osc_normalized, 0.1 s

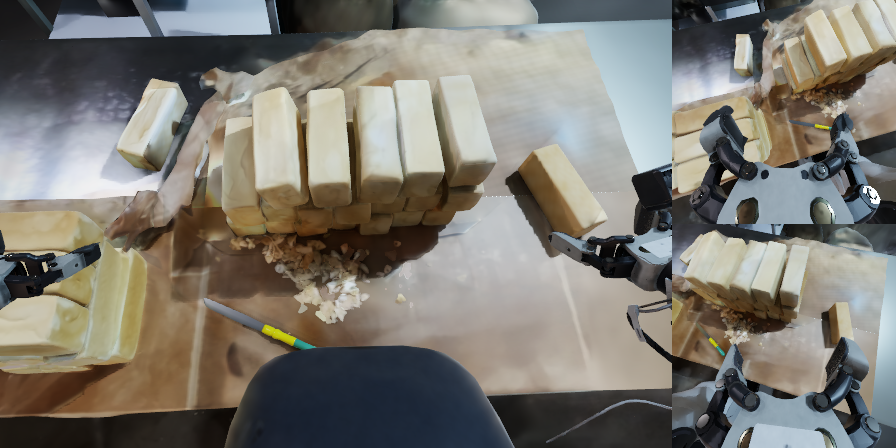R 353 -338 472, 78 24 -58, 29 -96 0, 120. L 353 348 482, 77 -22 -60, -26 -97 2, 120. Camera 168 1 922, 39 -2 -92, -4 -100 0

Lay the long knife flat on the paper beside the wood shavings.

[-0.013, 0.070, -0.058, -0.016, 0.034, 0.036, -0.33, 0.000, 0.000, 0.000, 0.000, 0.000, 0.000, -1.00]
